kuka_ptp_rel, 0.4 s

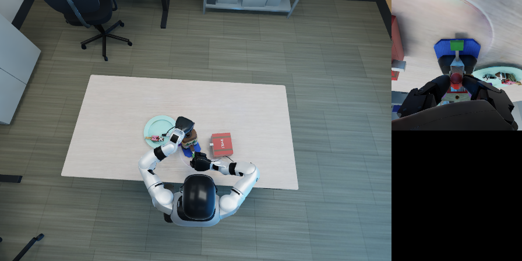R joints -85 -56 117 -21 -68 24 -32, 243 11 121, 61 31 -73, -45 89 0, 15, tips -9 71 129, -8 92 127, -47 41 57. L joints -79 49 -48 -8 27 33 -42, 352 74 245, -3 0 -100, 83 -55 -3, 26, tips 3 66 123, 3 101 129, 45 46 56. Camera 65 16 1132, 32 1 -95, 8 -100 1

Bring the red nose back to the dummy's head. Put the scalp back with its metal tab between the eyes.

R: PTP_REL {A1 -0.86, A2 2.35, A3 -1.05, A4 3.87, A5 2.31, A6 -1.89, A7 -1.56}
R: GRIP(0.0)
L: PTP_REL {A1 2.03, A2 -0.25, A3 -0.51, A4 -0.33, A5 0.50, A6 0.16, A7 1.85}
L: GRIP(0.0)
